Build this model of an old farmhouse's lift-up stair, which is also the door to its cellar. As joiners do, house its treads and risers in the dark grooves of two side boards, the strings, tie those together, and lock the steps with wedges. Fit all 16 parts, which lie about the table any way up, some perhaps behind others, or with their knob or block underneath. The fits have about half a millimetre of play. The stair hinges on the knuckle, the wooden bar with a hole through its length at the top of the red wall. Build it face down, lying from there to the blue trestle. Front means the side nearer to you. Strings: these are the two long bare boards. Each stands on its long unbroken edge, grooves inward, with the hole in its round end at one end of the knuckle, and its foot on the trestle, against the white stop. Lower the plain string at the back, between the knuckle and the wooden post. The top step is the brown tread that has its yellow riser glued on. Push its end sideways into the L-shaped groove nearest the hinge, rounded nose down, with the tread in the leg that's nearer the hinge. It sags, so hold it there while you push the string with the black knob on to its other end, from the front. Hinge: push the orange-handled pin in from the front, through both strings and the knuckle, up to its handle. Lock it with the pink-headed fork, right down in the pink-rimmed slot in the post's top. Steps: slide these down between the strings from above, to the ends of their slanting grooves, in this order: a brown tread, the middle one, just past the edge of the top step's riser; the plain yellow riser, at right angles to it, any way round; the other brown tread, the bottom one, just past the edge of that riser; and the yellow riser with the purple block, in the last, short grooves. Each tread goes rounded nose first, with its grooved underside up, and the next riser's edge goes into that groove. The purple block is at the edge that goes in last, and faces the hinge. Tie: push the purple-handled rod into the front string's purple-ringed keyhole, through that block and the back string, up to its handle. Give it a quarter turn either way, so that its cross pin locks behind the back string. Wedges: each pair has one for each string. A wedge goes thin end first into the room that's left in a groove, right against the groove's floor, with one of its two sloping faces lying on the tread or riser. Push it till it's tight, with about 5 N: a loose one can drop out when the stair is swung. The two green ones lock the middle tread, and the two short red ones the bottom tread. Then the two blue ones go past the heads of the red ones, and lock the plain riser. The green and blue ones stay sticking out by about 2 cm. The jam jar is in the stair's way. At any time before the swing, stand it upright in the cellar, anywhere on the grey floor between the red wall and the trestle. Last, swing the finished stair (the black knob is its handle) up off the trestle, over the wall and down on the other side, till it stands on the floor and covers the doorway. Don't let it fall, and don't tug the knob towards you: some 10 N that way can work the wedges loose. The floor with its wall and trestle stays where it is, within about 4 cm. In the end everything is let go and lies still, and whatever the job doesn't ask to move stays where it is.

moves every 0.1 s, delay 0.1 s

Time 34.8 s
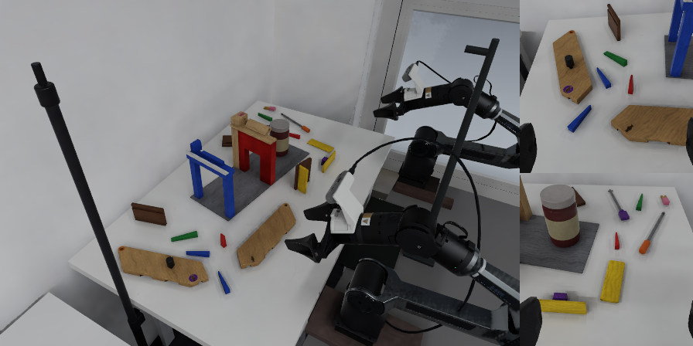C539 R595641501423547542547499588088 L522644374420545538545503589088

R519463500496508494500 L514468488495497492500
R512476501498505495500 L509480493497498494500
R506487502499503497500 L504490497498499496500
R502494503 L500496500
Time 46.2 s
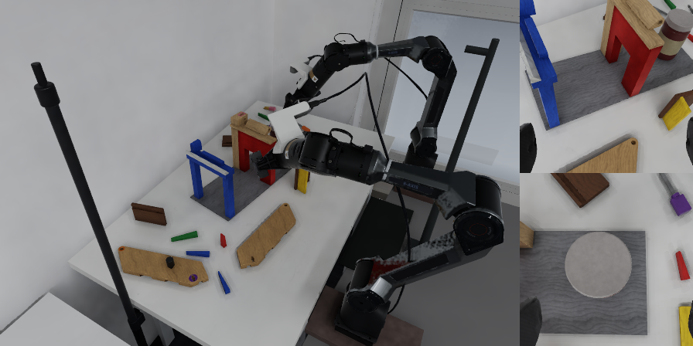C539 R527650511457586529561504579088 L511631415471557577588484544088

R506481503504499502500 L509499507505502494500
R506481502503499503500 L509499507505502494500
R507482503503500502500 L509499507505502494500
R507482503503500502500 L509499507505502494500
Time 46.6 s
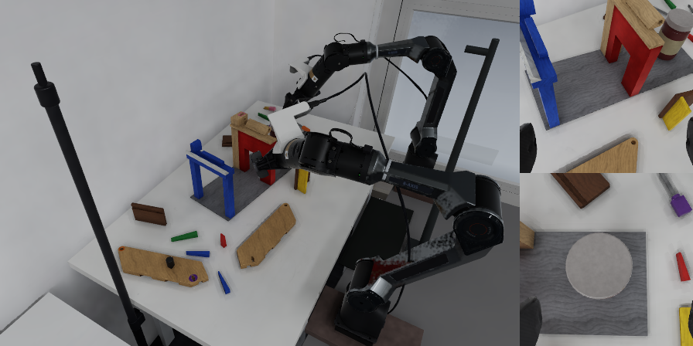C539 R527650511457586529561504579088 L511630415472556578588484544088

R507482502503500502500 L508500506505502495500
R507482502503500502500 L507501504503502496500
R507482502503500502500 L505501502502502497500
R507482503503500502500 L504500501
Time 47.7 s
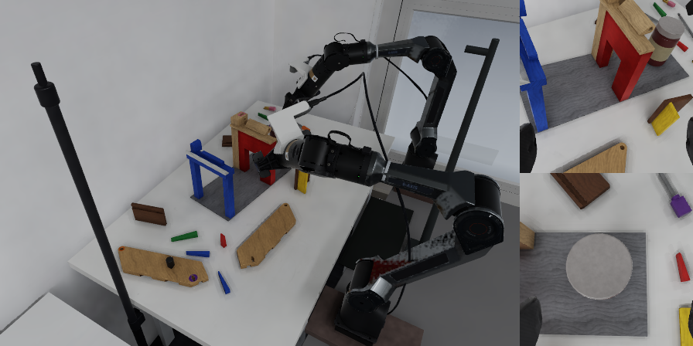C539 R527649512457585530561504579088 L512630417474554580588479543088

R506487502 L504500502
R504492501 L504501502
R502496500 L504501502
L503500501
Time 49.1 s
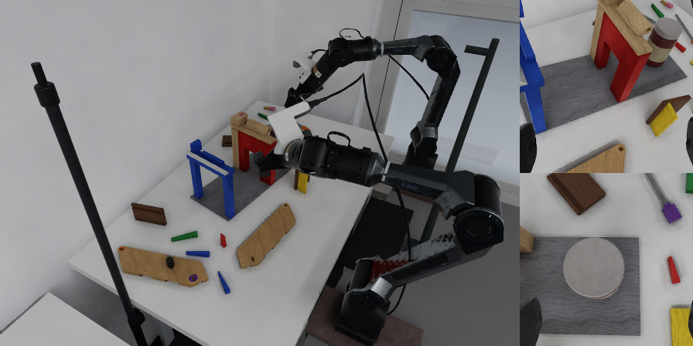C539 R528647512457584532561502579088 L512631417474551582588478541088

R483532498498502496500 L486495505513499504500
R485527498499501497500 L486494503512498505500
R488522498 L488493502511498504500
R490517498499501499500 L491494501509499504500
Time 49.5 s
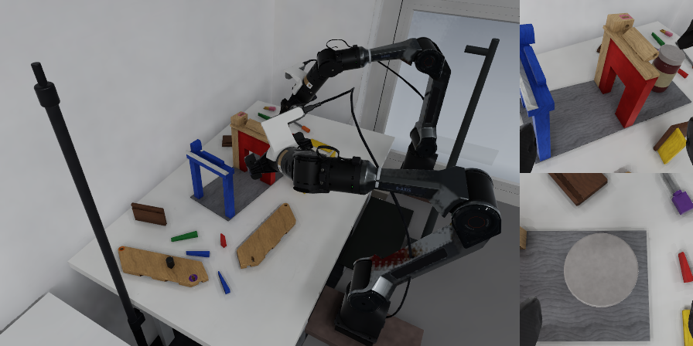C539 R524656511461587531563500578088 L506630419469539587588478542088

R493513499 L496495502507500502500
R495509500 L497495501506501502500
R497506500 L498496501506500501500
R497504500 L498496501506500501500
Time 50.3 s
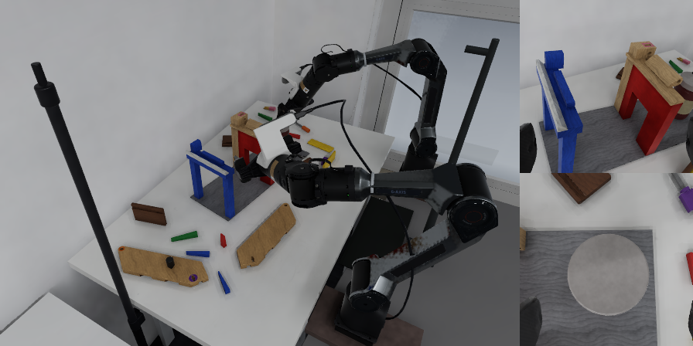C539 R523658511462587531563500578088 L500629417461530587586480546088

R498504500 L506496503503503499500
R498504500 L508496504503504499500
R498504500 L509496504503504499500
R499502500 L509496504503504499500
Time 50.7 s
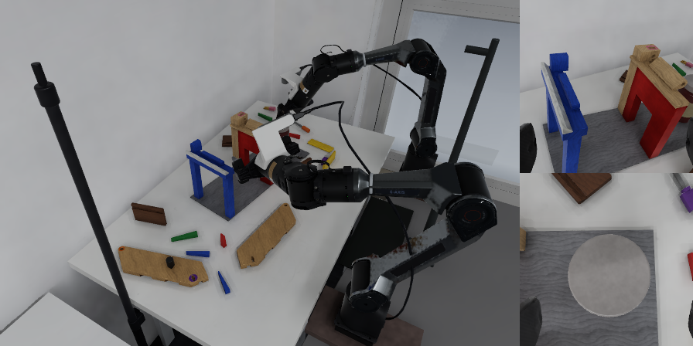C539 R522659511462587531563500577088 L499629417459529587586480547088

L509496505503504499500
L509496505503504499500
L509496505503504499500
L509496504503504499500
L509496504503504499500
L508496504502504500500
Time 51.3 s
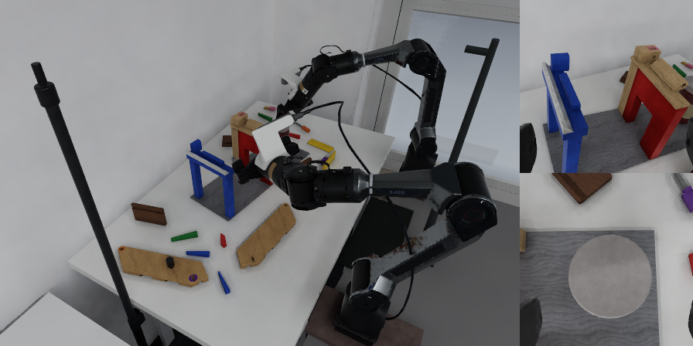C539 R522659511462587531563500577088 L498629417459529587586479547088

L509496504502505500500
L509496504502505500500
L509496504502505500500
L509496504502504499500
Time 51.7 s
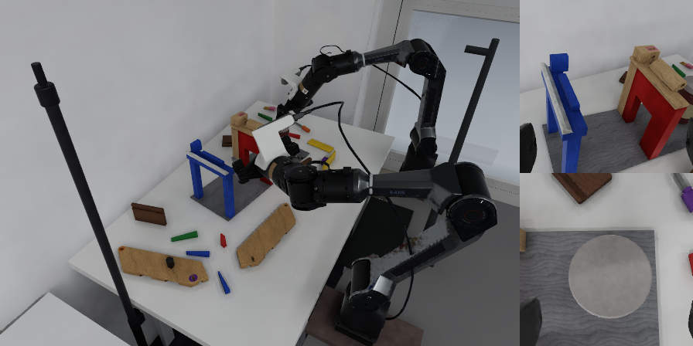C539 R522659511462587531563500577088 L499629417460529587586480547088

L508496504502504499500
L508496505502504499500
L508496504502504499500
L508496504502504499500
L508496504502504499500
L508496504502504499500
L508496504502504499500
L507496503502503500500
L506496503502503500500
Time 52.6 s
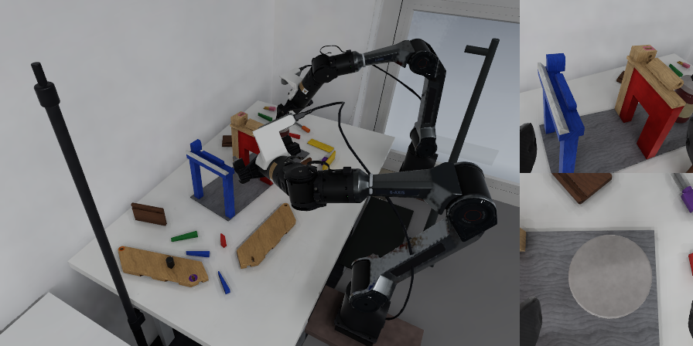C539 R522659511462587531563500577088 L499629417461529587587480546088

L505497503502503500500
L506497503502503499500
L506497503502503500500
L506498503
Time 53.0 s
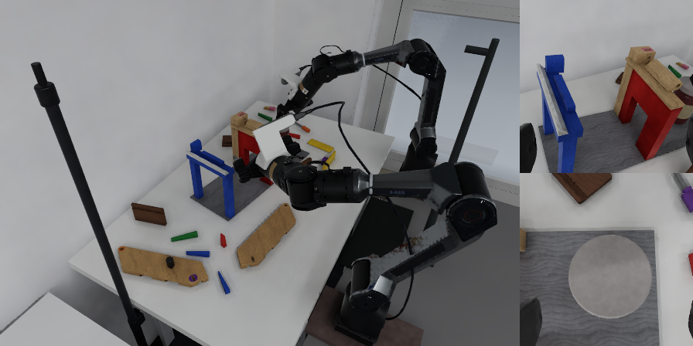C539 R522659511462587531563500577088 L499629417461528588587479545088

L505498503
L505498503
L505498502
L506498503
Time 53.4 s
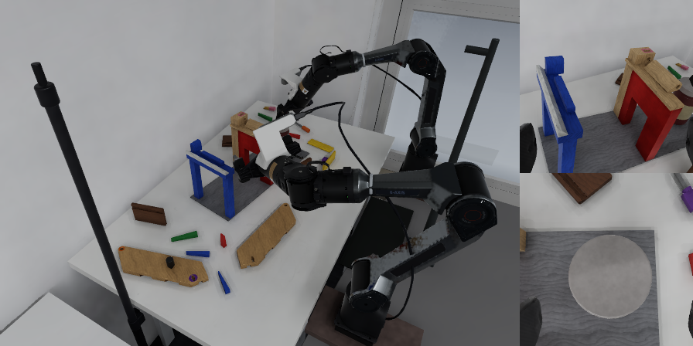C539 R522659511462587531563500577088 L499629418461528588587479545088

L506498503
R496508502 L506498503
R492516505 L505498502
R490521506501499501500 L505498502
R491521507 L505499502
R493517507 L504499502
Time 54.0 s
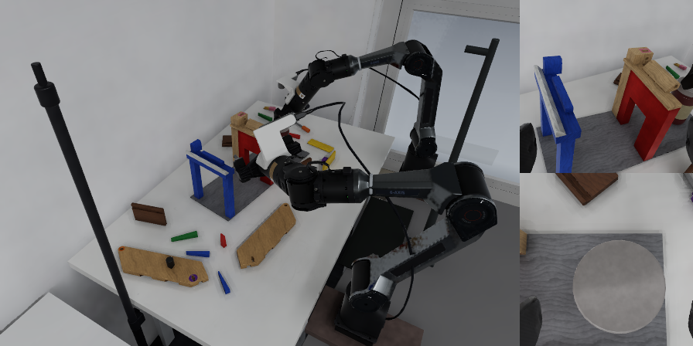C539 R519664511461587531562500578088 L500629418461528588587479545088

R495513508 L504499502
R497510508 L504499502
R498508507 L504499502
R499508507 L504499502
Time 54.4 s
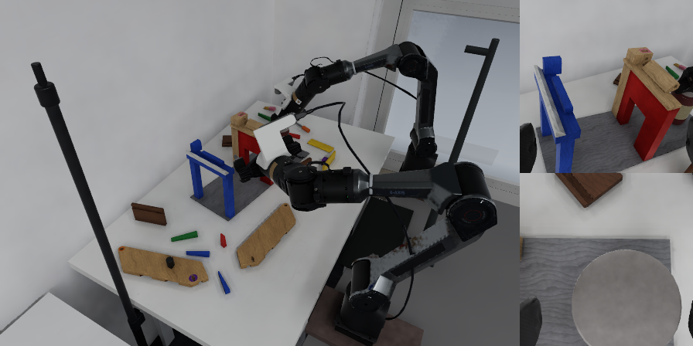C539 R517668512460586531561500579088 L500629418461527588587479545088

R499508507 L504499502
R499508507 L503499501
R500506506 L502499501
R501503505
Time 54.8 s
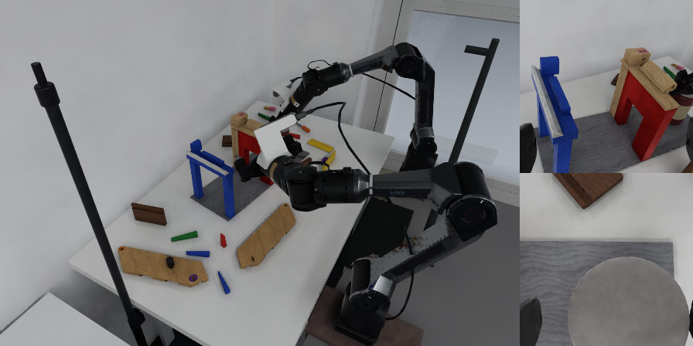C539 R516671513460586531561500579088 L500629418462527589587479544088

R502500505
R502499505
R503499504
R502499504
R502499504
R502499504
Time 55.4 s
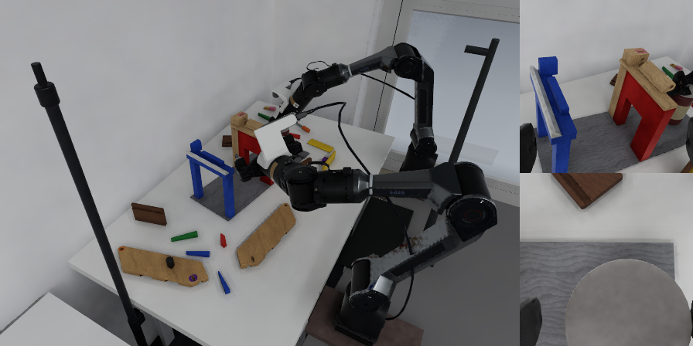C539 R516671513460586531562500579088 L501628418463527589588478543088

R502499504
R502499504
R502499503
R502499502
hold
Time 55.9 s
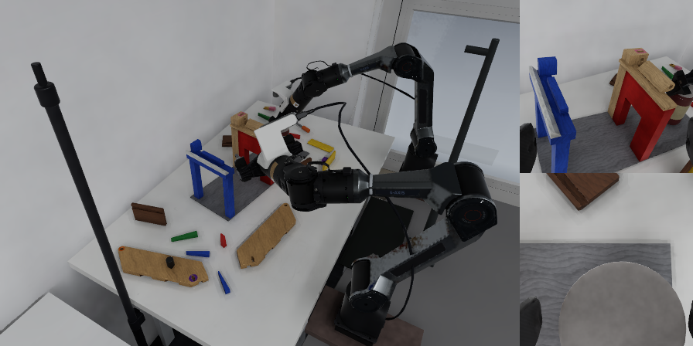C539 R516672514461586531562500578088 L501628418463527589588478543088

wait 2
R500498500
hold
R500498500
R500498499
R500498499
hold
R500498500500500501460
R500498500500500501460
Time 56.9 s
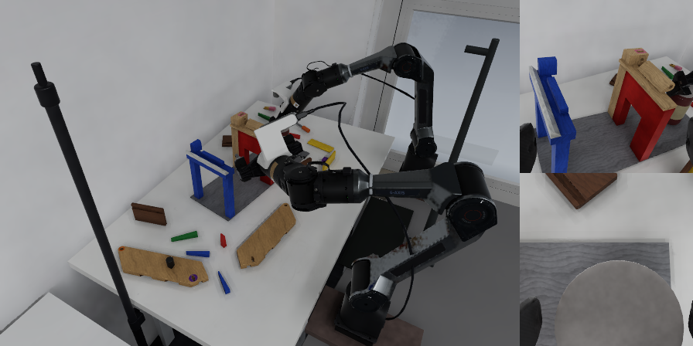C539 R516672515461587531562500578081 L501628418463527589588478543088

R500498500500500501460
R500499499500500500460
R500499499500500500460
R500499499500500500460
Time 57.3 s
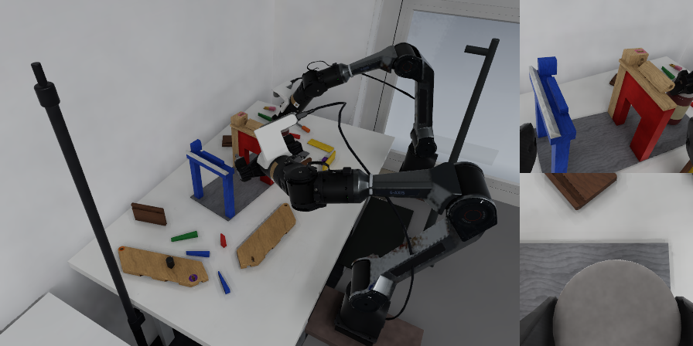C539 R516672515461586531562500578065 L501628418463527589588478543088

R500496499
R500493499
R500490499
R500488499
R500485499
R499482499
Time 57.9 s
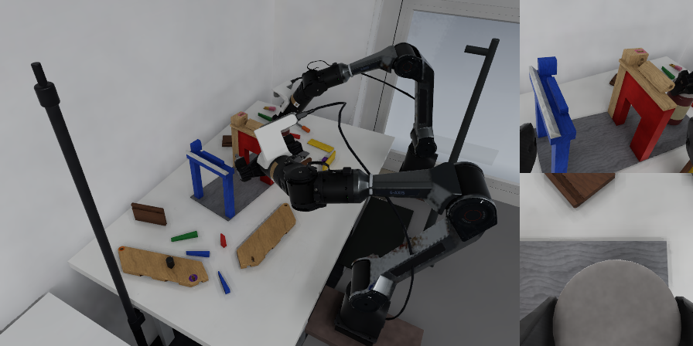C539 R517672515462587531563499578065 L501628418463527589588478543088

R497480499
R496478499500500503490
R495475499500500504490
R495474499500500504490
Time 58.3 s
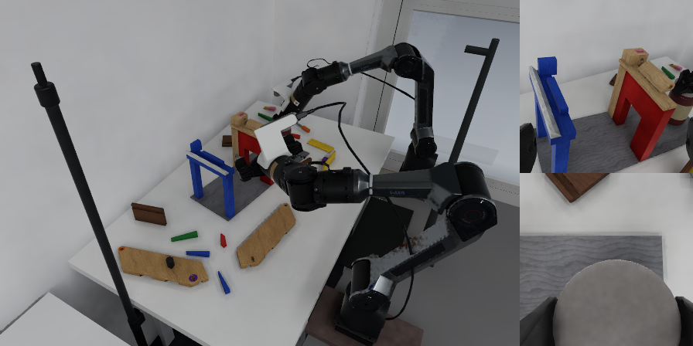C539 R518671515464588531563498578065 L501628418463527589588478543088

R495477499500499504490
R495480500501499504490
R495482500501499504490
R495483500500500504490
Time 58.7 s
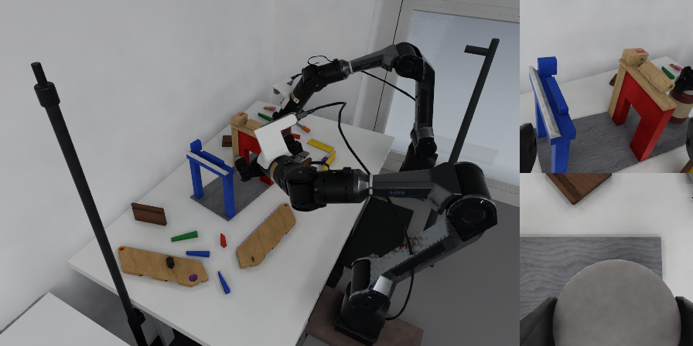C539 R518669514465588531563498578065 L501628418463527589588478543088

R495483500500500504490
R494483500501500505490
R494483500501499505490
R495483500501499504490
R495483500501499504490
R494483500501499505490
R494483500501500505490
R495483500501500504490
R495483500501500505490
R495483500501499505490
R494483500501499504490
R494484500501499504490
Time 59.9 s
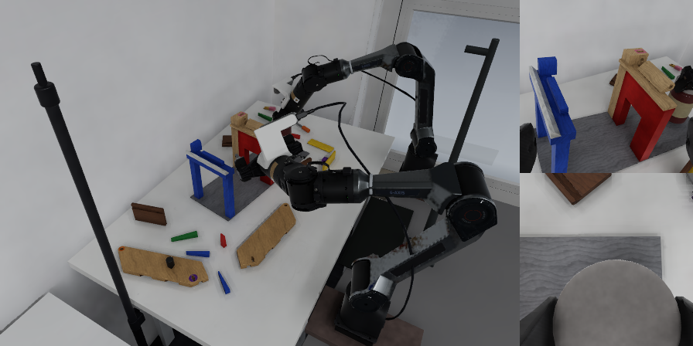C539 R518668514465588531563498578065 L501628418463527589588478543088

R495484500501499504490
R495484500501499504490
R494485500501499504490
R494485500501499504490
R495484500501499504490
R495484500501499504490
R494485500501499504490
R495484500501500504490
R495484500501499504490
R494484500501499504490
R494484500501499504490
R495484500501500504490
R494484500501499504490
R494484500501499504490
R494484500501500504490
R495484500501500504490
R495485500501500504490
R495485500501499504490
R494485500501499504490
R494485500501499504490
R494485500501499504490
R495484500501499504490
R495485500501499504490
R495486500501500504490
R496487500500500504490
R496488500500500504490
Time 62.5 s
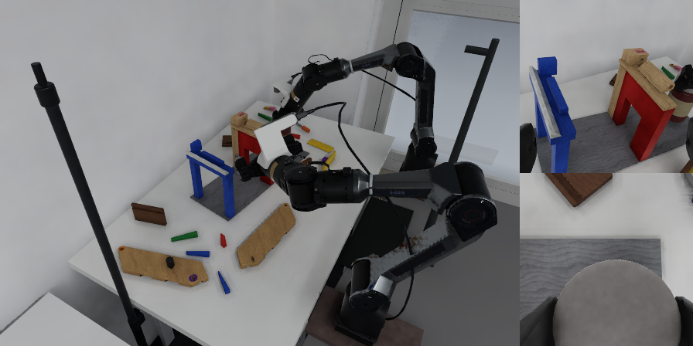C539 R517667514464588531563499578066 L501628418463527589588478543088

R495488500500500504490
R496488500500500503490
R496488500500500503490
R496488500501500503490
R496489500500500503490
R496489500500500503490
R496489500501500503490
R496489500500500503490
R497490500500500503490
R497490500500500503490
R496489500500500503490
R496489500501500503490
R497489500500500503490
R497490500500500503490
R496490500500500503490
R497490500500500503490
R497490500500500503490
R497490500500500503490
R497490500500500503490
R497489500500500503490
R497490500
R497493500
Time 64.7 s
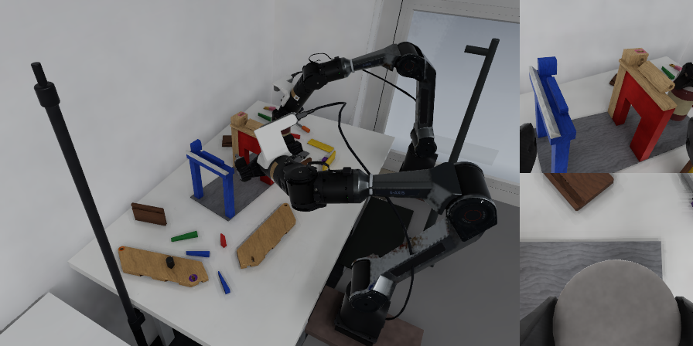C539 R517666514462587531563500578065 L501628418463527589588478543088

R498495500
R498496500
R498495500
R499491494501497500490
R501487487502494499490
R504480477504489498490
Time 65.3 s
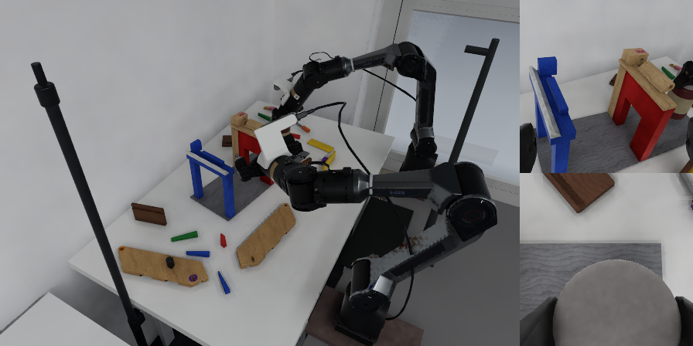C539 R517665514463587531562498579065 L501628418463527589588478543088

R506475468505485497490
R510470457505482497490
R513468452505480497490
R513470452502482498490
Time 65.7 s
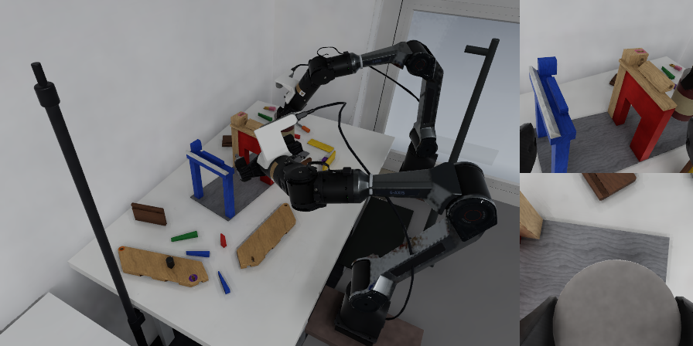C539 R520656503460587529547493588065 L501628418463527589588478543088

R511474455500485499490
R509478459499488500490
R509480461497491501490
R508480460495492502490
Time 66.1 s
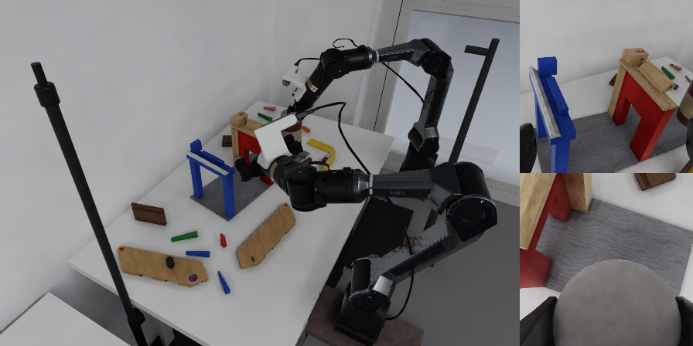C539 R524648489456587522534493594065 L501628418463527589588478543088

R508481460494493502490
R507481458492492503490
R507482457491492503490
R506483457491492503490
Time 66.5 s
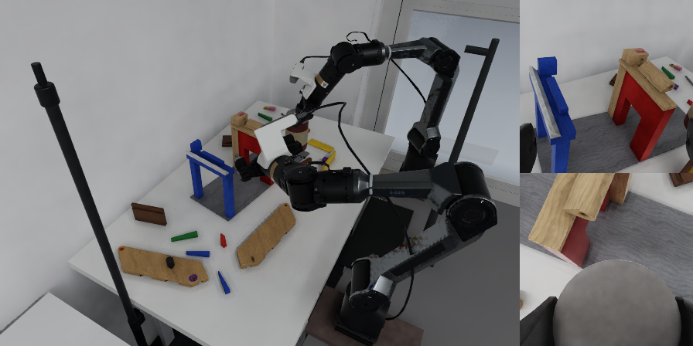C539 R527642479453587513528500596065 L501628418463527589588478543088

R499485455491489501490
R492488453491487500490
R489492459492487500490
R477504464495485499490
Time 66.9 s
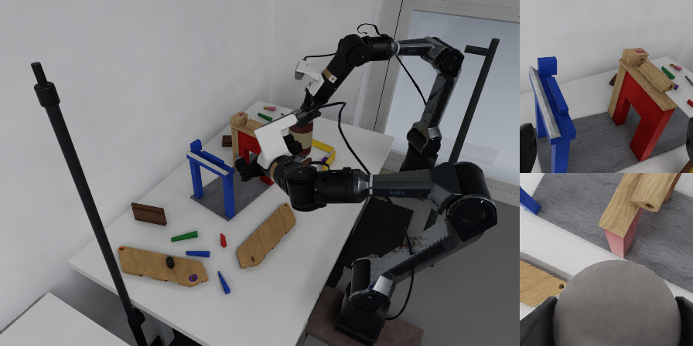C539 R528634465450587499516511598065 L501628418463527589588478543088

R470513470496484498490
R466516473497484498490
R475512481497489499490
R478509485497491500490
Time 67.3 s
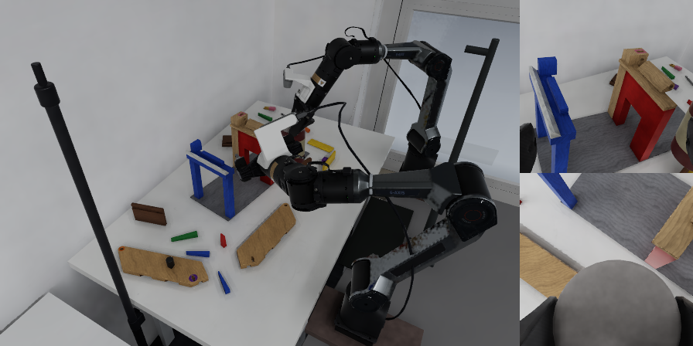C539 R520638458454588490500512599065 L501628418463527589588478543088

R479506487496492501490
R479505487496492502490
R482506488496493501490
R484504488496494501490
